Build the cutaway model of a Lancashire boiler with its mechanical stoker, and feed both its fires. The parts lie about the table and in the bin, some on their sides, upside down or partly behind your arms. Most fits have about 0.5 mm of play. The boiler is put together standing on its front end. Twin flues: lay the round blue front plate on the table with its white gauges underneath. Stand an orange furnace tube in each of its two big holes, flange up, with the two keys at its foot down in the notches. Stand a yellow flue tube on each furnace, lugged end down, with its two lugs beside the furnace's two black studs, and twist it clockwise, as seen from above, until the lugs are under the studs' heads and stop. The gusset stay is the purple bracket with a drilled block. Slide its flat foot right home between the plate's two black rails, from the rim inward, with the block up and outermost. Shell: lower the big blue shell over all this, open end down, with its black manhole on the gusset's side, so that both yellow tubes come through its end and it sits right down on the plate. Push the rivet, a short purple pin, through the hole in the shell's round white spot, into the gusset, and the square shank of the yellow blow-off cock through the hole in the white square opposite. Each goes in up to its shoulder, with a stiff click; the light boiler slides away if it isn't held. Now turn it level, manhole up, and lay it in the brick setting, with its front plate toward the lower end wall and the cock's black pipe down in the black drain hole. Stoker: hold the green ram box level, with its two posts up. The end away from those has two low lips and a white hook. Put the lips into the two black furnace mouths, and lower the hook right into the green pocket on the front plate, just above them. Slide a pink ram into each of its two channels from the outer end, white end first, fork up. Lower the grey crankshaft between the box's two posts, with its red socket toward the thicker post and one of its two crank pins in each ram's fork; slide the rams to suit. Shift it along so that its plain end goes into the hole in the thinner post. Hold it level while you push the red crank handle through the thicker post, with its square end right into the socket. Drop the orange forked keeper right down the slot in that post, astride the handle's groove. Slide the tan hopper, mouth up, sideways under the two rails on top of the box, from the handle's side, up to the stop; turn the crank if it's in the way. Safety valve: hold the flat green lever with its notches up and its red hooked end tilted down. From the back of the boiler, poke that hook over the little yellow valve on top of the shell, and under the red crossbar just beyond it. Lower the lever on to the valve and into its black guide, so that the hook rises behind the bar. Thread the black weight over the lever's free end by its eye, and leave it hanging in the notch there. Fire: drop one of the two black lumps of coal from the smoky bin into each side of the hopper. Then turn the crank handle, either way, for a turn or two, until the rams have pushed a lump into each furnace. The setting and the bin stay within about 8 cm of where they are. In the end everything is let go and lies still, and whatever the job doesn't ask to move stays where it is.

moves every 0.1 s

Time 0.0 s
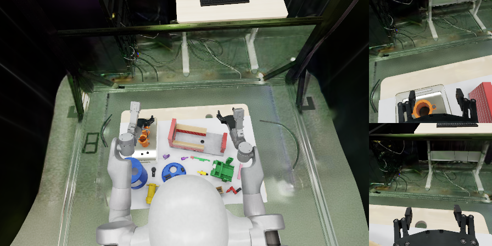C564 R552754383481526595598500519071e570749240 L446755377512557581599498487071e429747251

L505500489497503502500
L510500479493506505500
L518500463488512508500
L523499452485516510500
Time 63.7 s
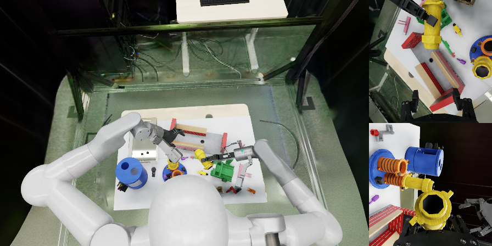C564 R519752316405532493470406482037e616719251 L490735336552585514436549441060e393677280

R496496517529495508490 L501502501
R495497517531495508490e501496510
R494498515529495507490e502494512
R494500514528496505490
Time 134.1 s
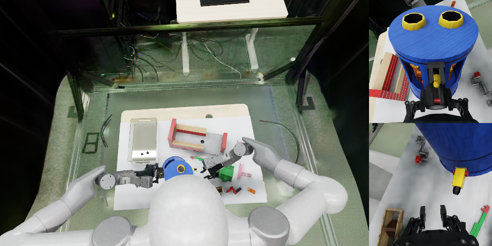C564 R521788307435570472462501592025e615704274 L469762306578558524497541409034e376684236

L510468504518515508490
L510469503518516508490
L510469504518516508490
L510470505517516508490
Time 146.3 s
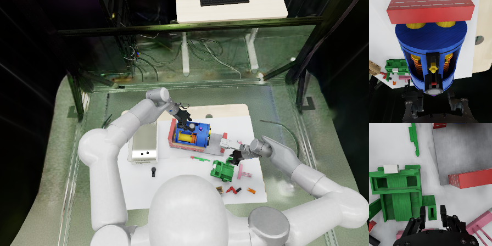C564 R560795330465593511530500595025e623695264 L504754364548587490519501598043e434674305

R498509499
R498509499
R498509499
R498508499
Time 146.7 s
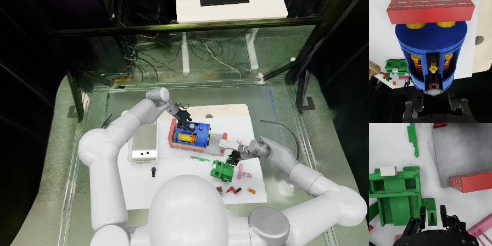C564 R559797331465593511531500595025e622696265 L504755364548587490519501598043e434674305

R499506499
R500503499
R500502498
R500502498
R500501498
R500501498
R500501498
R500501499
R501502499
R501501499
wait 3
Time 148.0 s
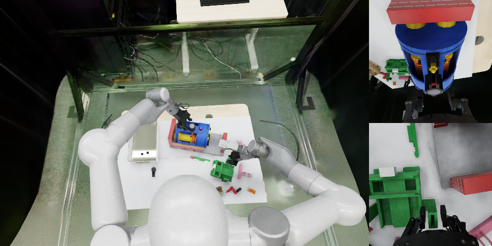C564 R559798331465593511530500595025e622697266 L504755364548587490519501598043e434674305

R500501499500499500475
R500501499500499500475
R500501499500500500485
R500501500500500500487
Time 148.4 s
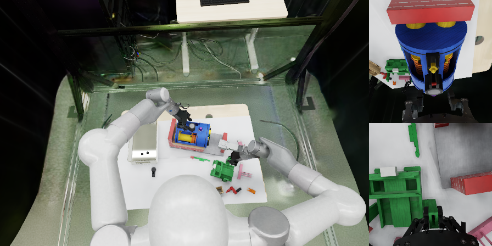C564 R558798330465593511530500595014e622696265 L504755364548587490519501598043e434674305

R500501500500500500487
R500501500500500500487
R500501500
R500501500
R500501500
R500501500
R500491500
R500481500
R501472502
R501468505
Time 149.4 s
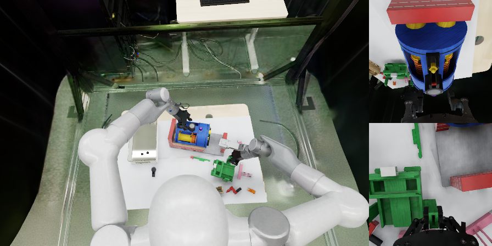C564 R559792330465593510529501596014e623694265 L504755364548587490519501598043e434674305

R500458511
R500449516500499499490
R501452537501498498490
R502461553501497496490
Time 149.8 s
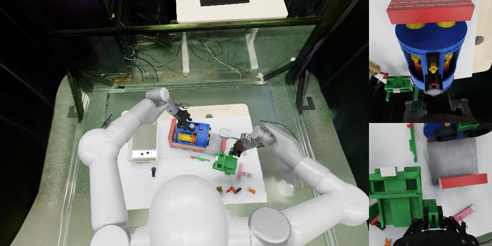C564 R559776338468594507527502596014e622691268 L504755364548587490519501598043e434674305

R501477566501496495490
R500489569500495495490
R499497561500496496490
R498497554500497497490
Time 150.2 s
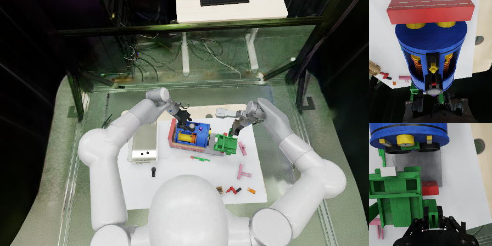C564 R560772363474596505521501598014e610692286 L504755364548587490519501598043e434674305

R491501534
R484503518
R489503505
R496501501
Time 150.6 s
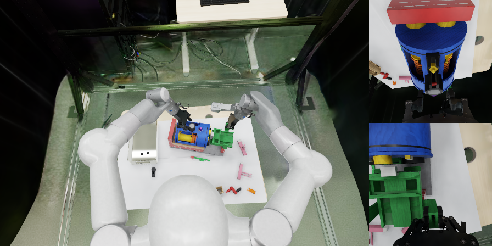C564 R555773369474597505520500598014e603693293 L504755364548587490519501598043e434674305

hold
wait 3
R497500501
R494500501
R493500501
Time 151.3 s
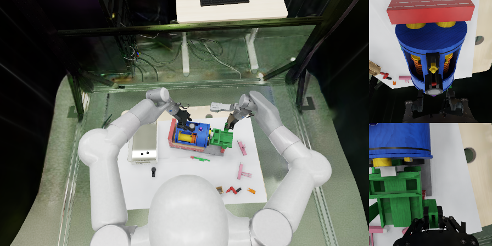C564 R554774370475597505520500598014e602693294 L504755364548587490519501598043e434674305

R493500502
R492500502
R493499502e496492505
R496499501e498492504
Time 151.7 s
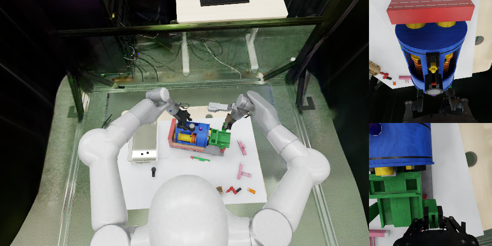C564 R552774370474596504521501598014e601692295 L504755364548587490519501598043e434674305

R501498502
R500499501
R499499501
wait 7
R500503500
R500506500
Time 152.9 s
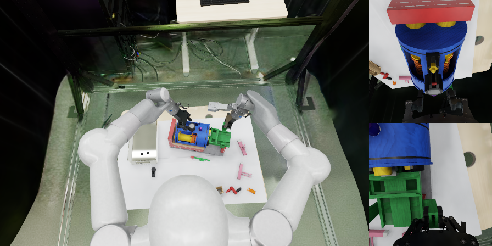C564 R552774370474597505520500598014e601691295 L504755364548587490519501598043e434674305

R500505499
R500506498
R500507499
R500506499
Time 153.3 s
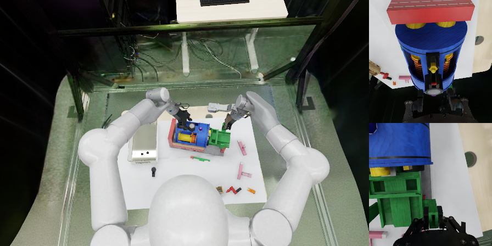C564 R552776370474597505520500598014e600692295 L504755364548587490519501598043e434674305

R500504499e499496502
Re499495502
hold
hold
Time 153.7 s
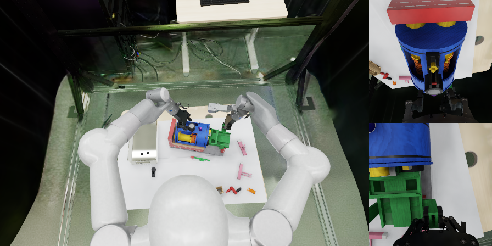C564 R552776370474596505520500598014e600691296 L504755364548587490519501598043e434674305

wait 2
R500500500499499500514
R499499500499500500509
R500499500500500500507
hold
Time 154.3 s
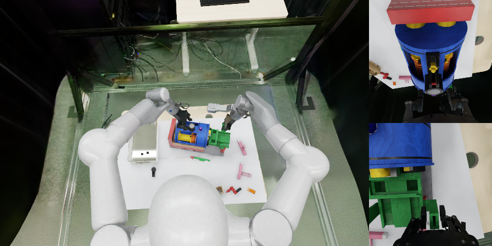C564 R551777370474597504519501598022e600691296 L504755364548587490519501598043e434674305

hold
hold
hold
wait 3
R502490500500500500506
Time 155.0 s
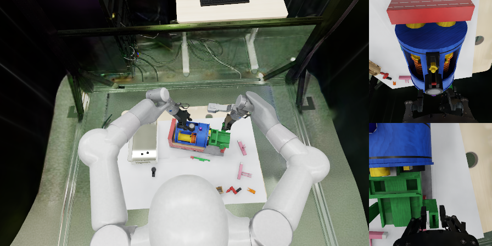C564 R552776370474596504519501598023e601691295 L504755364548587490519501598043e434674305

R505481499500500500506
R509479495501501502500
R511482489501501504500
R517489478502501508500
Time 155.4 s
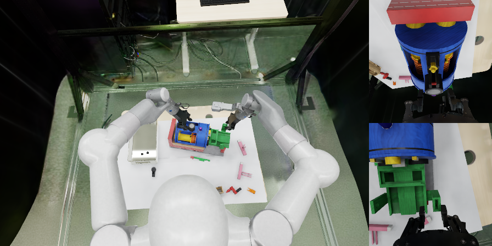C564 R555768367470595506520500598027e607688290 L504755364548587490519501598043e434674305

R519494470503501511500
R526501460502502513500
R527502454503502514500
R531503450503503516500
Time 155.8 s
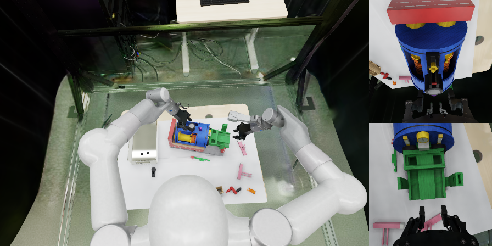C564 R564767352451586511521499598027e621687271 L504755364548587490519501598043e434674305

R532503446503503517500
R535509445503503517500
R534513445503503517500
R533528447502503515500
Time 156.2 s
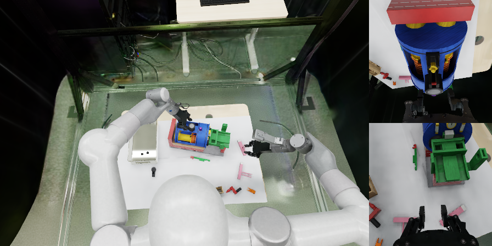C564 R576769332431570519524498597027e629682251 L504755364548587490519501598043e434674305

R530539452501503513500
R525551458500503511500
R522557464500502509500
R517558467499501509500
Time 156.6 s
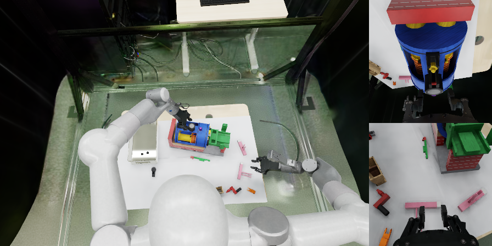C564 R585787318420556523527499596027e628687252 L504755364548587490519501598043e434674305

R516557469499501508500
R513547474499501505500
R509537478499500504500
R505519488
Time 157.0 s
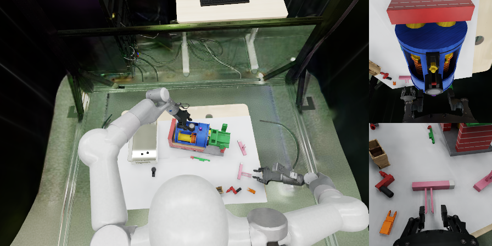C564 R590802310416549524528500596027e624701258 L504755364548587490519501598043e434674305

R501510493e498509496
Re501502495
hold
hold
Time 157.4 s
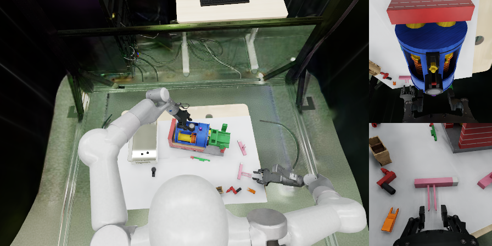C564 R590803309416549524528501596027e623703257 L504755364548587490519501598043e434674305

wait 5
R494503503
R489505504
R487505504
R490504503
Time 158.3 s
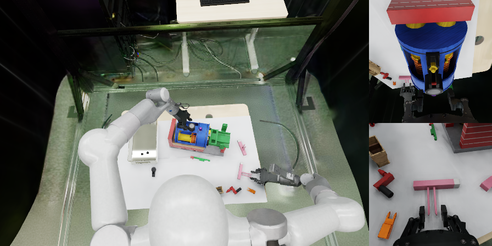C564 R587805310416549524528501596027e622704258 L504755364548587490519501598043e434674305

R492504502
R493504502
R493504502
R493504502
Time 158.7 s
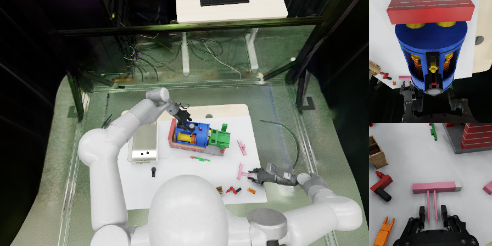C564 R584807311416549524528501596027e622705258 L504755364548587490519501598043e434674305

R493503502
R496502501e500502496
R498500500e501501495
hold
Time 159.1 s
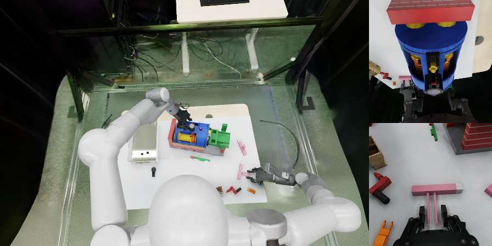C564 R583807311416549524528501596027e621706258 L504755364548587490519501598043e434674305

hold
hold
hold
R501500500500500499472
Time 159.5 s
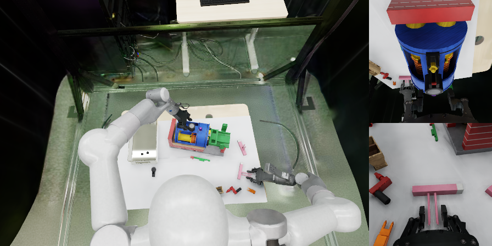C564 R583807311416549524528501596022e621706258 L504755364548587490519501598043e434674305

R500500500500500499472
R500500501500500500483
R500499501500500500485
R500500501501500500485
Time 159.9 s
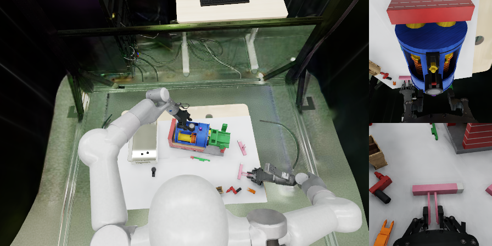C564 R583807311416550524528501596016e622706257 L504755364548587490519501598043e434674305

R499500501501500500485
hold
hold
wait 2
R499490500
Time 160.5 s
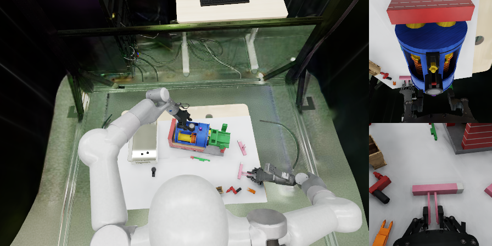C564 R582807311416549524528501596016e622705257 L504755364548587490519501598043e434674305

R500480500
R502473503501499498490
R501471505502497497490
R500465513506492491490
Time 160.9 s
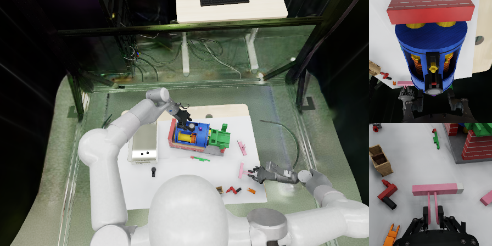C564 R582798311418553520523498597016e626695254 L504755364548587490519501598043e434674305

R500462518510488485490
R499453526513485483490
R498451527514484481490
R498455529515483480490
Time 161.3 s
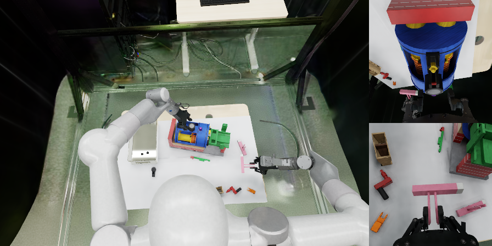C564 R583782319431571513498480598016e629683249 L504755364548587490519501598043e434674305

R497462527514483481490
R497473527513482481490
R498480527514482480490
R496487526514483480490
